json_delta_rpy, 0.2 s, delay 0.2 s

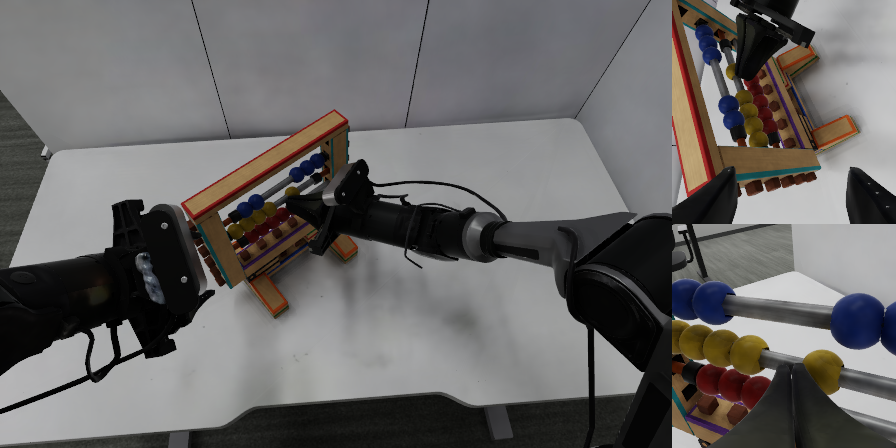R 377 57 176, 44 88 -20, 88 -46 -9, 0. L 216 155 295, 53 -36 -76, -84 -18 -50, 55. Camera -3 8 704, 54 -2 -84, -5 -100 -1

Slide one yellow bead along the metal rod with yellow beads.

{"right": {"position": {"x": 5.8, "y": -7.0, "z": 0.2}}}
